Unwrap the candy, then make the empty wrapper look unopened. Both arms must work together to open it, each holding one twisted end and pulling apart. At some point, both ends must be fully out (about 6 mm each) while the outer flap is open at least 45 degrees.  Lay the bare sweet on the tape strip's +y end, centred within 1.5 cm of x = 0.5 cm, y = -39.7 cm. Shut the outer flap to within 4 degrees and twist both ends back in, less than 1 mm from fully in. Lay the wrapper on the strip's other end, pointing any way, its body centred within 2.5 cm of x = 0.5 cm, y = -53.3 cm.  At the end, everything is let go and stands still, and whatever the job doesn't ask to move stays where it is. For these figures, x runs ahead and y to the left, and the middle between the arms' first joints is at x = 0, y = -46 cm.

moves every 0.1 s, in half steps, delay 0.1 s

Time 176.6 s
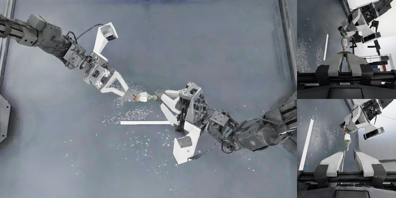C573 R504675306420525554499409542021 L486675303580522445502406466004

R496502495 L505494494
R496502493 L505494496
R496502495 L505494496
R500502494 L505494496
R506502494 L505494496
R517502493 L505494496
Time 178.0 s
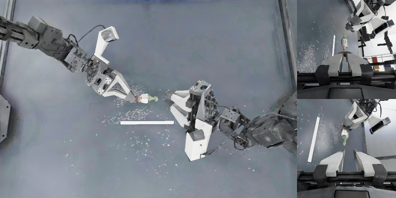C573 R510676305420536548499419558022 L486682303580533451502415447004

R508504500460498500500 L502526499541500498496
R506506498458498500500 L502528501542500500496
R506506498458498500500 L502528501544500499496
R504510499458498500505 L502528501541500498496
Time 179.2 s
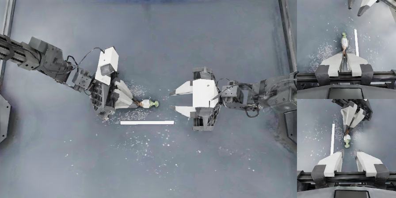C573 R513683304419558513501481598026 L487696304581554476501458409004

R496518501484494496500 L497502497
R494518500482496497500 L497504497
R492512502489498499500 L498502494
R489508503492498500500 L498502494
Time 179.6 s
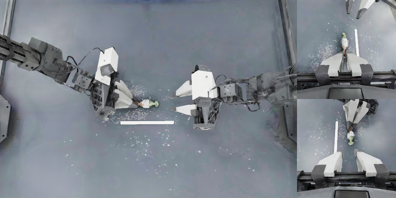C573 R514687304420560504500494600026 L487696304581554477502458409004

R487508504490498501500 L496502495
R487504506492498500500 L497502497
R488500508 L496502495
R487498506 L499502496
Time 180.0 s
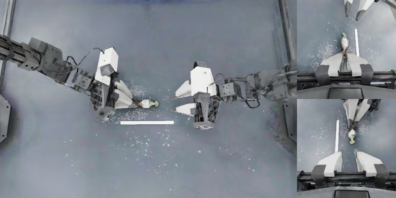C573 R514688303421561499499500600026 L487696304581554477502458409004

R489498505 L496502495
R487496506 L499502496
R487496506 L496502495
R488496508 L498502494
R488496508 L498502494
R488496508 L499502496
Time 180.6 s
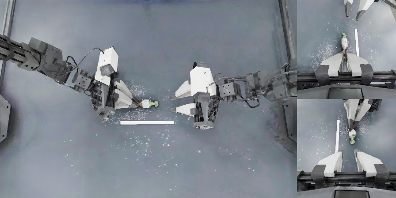C573 R513688303421561499499500600026 L487696304581554477502458409004

R487496506 L499502496
R489496505 L499502496
R490496507 L496502495
R490496507 L499502496
R487496506 L499502496
R489496505 L499502496
R490496507 L499504496
R488496508 L499504496
R487496506 L499504496
R489498505 L499504498
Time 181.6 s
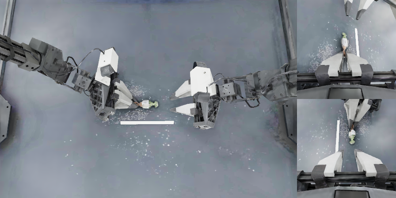C573 R513688303421561499499500600026 L487697304581554476502458409004

R488496508
R489496505
R489496505
R489496505
R489496505 L499502496
R489496505
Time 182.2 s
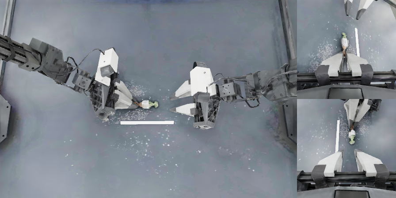C573 R513688303421561499499500600026 L487697304581554476502458409004

R491498505
R491498505
R491498505 L499502498
R492496507
R493498504
R494498506
R493498504
R493498504
R493498504
R493498504
R493498504
R495500504
R497500503
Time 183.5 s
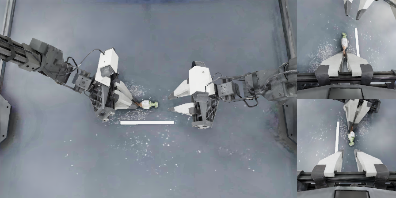C573 R512688304420560499499500600026 L487697304581554476501458409004

hold
hold
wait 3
L500500500500500500514
L500500500500500500512
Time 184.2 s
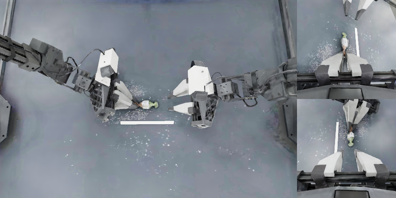C573 R512688304420560499499499600026 L486697304581554476501458409005

L500500500500500500509
L499502504
L497504505
L500502506
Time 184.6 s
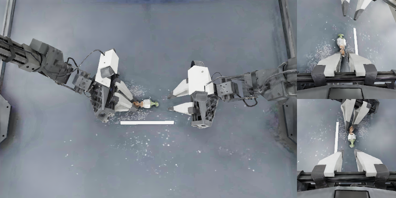C573 R512688304420560499499499600026 L487697303581554475500458409014

L494498506509498503500
L489492505518500505500
L487484506530500508500
L489472505538500509500
L495462504542500508500
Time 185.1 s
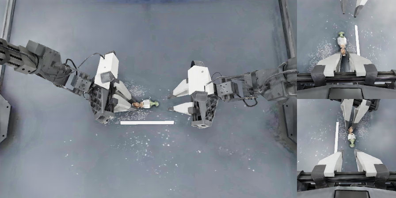C573 R512688304420560499499499600026 L485697304578560482501470405014

L501454502542500508500
L504458501535498506500
L507460502528498504500
L509470503515496500500
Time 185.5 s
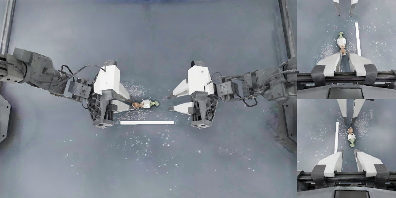C573 R512688304420560499499499600026 L484693303573569496499495400015

L510474505505496496500
L512476505500496494500
L514474506501498491500
L514476506501498491500
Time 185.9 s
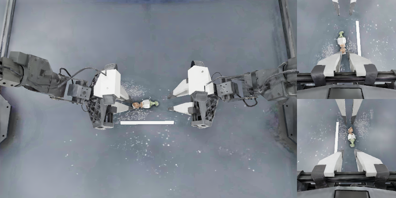C573 R512688304420560499499499600026 L484692303571570500501499400015

L514476504500500492500
L514478504500500494500
L514476504500500492500
L514476506501498491500
